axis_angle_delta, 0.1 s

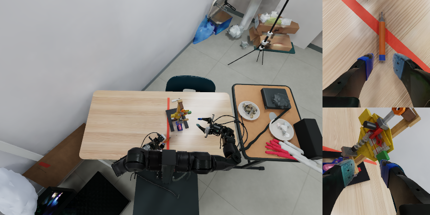R 308 -197 230, 42 89 -17, 69 -20 70, 33. L 207 35 49, 47 -48 -74, -72 -70 0, 25. Camera -160 24 1328, 46 2 -89, 4 -100 0

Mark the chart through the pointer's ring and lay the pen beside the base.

right position: 0.0 0.0 0.0; rotation: 0.80 -0.40 -0.45 0.1; gripper: 3.2
left position: -1.1 1.8 3.7; rotation: -0.53 -0.52 0.66 0.7; gripper: 2.5
